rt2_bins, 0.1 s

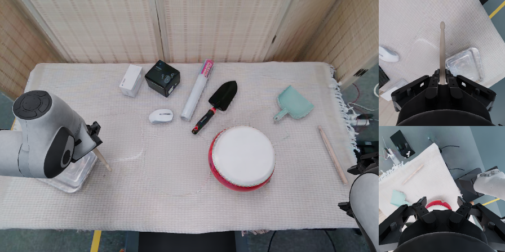R 289 -412 308, -1 -1 -100, -88 48 0, 85. L 469 308 161, 9 11 -99, -65 76 3, 14. Camera 231 -34 869, 38 1 -93, -1 -100 -1

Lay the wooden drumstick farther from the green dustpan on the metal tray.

0 128 128 128 128 128 128 0 127 138 126 127 129 126 255
